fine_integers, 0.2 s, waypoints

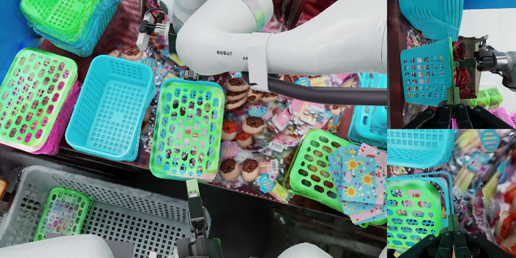R 456 43 97, -17 2 -99, 99 -1 -17, 0. L 205 15 93, 96 29 1, -1 0 100, 4. Camera 68 -4 954, 29 3 -96, 12 -99 0
45640,4289,9732,-21436,-21105,1649,11,20470,1548,9336,10485,14101,14237,384

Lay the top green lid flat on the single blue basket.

44807,3750,9233,-21408,-21085,1897,0,19878,2101,9651,10410,14339,14262,30
